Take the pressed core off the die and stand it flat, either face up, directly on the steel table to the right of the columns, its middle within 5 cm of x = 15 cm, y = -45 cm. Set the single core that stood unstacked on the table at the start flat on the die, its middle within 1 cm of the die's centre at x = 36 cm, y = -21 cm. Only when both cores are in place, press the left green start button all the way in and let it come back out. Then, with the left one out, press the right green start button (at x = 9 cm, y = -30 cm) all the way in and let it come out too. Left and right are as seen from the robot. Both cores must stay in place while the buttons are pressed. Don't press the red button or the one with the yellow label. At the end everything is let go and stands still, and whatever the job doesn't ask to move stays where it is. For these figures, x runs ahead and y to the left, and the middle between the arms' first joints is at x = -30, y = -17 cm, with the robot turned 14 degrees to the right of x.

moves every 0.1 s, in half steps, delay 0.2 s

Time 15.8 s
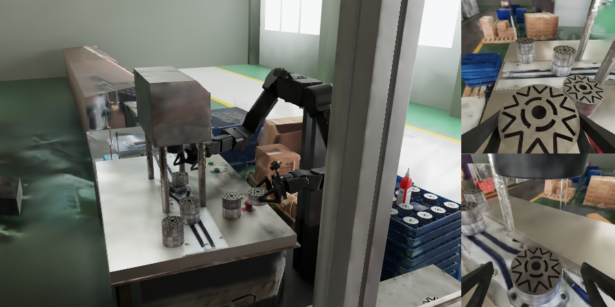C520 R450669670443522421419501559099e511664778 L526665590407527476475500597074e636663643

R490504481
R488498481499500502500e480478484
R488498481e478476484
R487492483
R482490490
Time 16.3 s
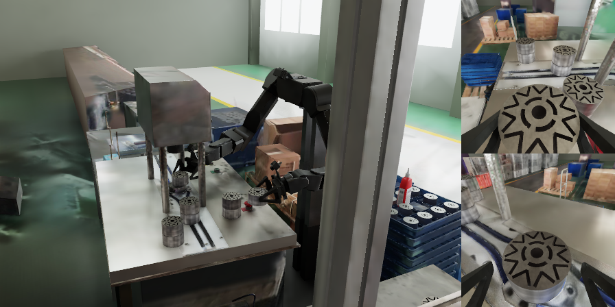C520 R449679668443526422420501560099e511664775 L526665590407527476475500597074e636663643

R486494486500500500500
R491486482
R492480480
R490482480
R490486481
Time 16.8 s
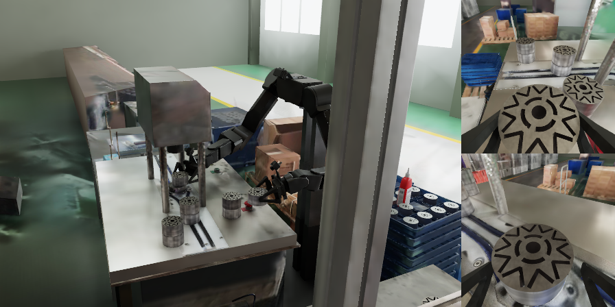C520 R447682668442527423420500560099e510662774 L526665590407527476475500597074e636663643

R493482485
R495474485
R495472485e486482493
R495472485e486482493
R491472490
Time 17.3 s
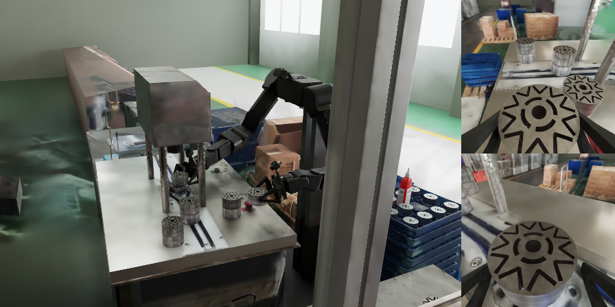C520 R447684667443527423420501560099e509662773 L526665590407527476475500597074e636663643

R489478496
R494490500
R498496499
R496496499
R498496499
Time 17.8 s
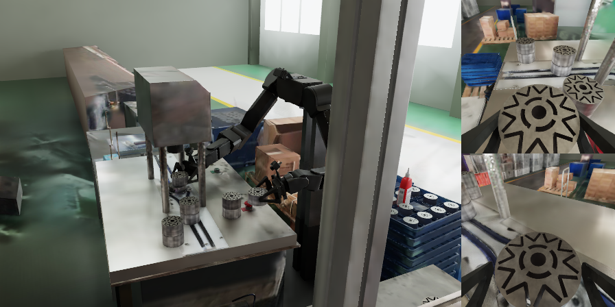C520 R447681665443526422419500559099e508660772 L526665590407527476475500597074e636663643

hold
hold
hold
R500500500503500499460
R500500500502500501460
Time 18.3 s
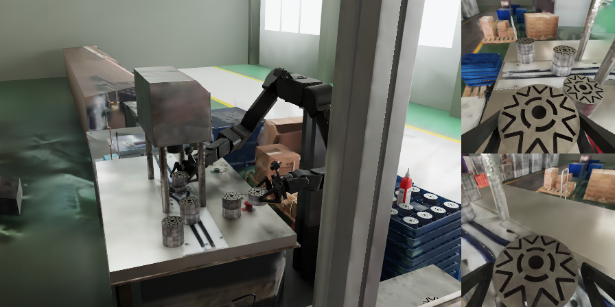C520 R446680665443525422420500560099e507660772 L526665590407527476475500597074e636663643

R501496498500500500460
R501496498500500500460
R500496500500500500460
R500498500500500500460
R501486503
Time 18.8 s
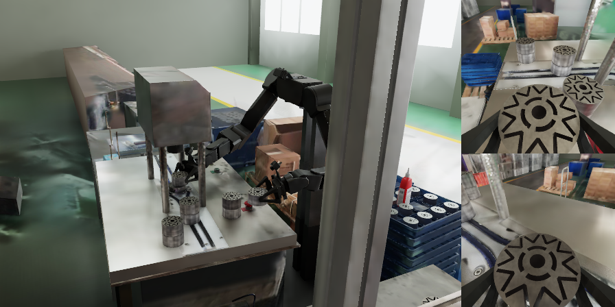C520 R446681665443526422420500560075e507660772 L526665590407527476475500597074e636663643

R502476505
R509454505
R509434510495498502490
R513418507492498506490
R516400497488496509490
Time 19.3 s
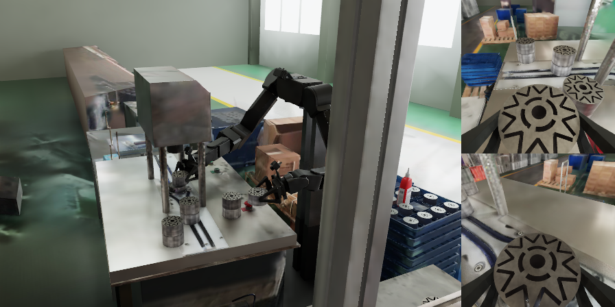C520 R447681667443532425420500560075e507660773 L526665590407527476475500597074e636663643

R515404486486494510490
R514416477483494511490
R509434482487496508490
R505442485487498506490
R505442485487498508490
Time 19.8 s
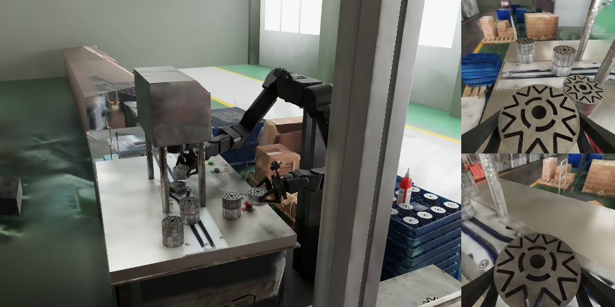C520 R448675670442533425421499561075e507660777 L526665590407527476475500597074e636663643

R506442483487496508490
R505450485490496505490
R501466490494498504490
R498476493
R498482495
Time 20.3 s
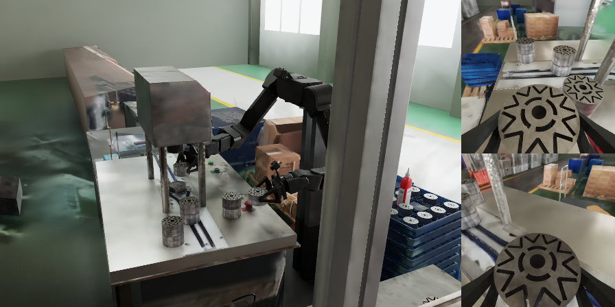C520 R448671669443529423420501560075e507660777 L526665590407527476475500597074e636663643

R498484495
R497486497
R497490497
R498494499
hold
